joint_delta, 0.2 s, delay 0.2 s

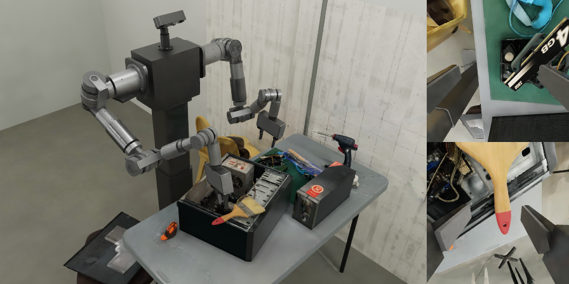R joints 155 -95 -102 -62 4 111 -63, 619 -204 243, 28 -4 -96, 93 -25 28, 51. L joints -102 -91 111 -123 -11 141 -120, 342 377 138, -13 -2 -99, 99 3 -13, 79. Camera 1502 -1046 1374, -61 55 -56, 67 74 0

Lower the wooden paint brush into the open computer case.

R553487494612516477445499 L500500500500500500500501
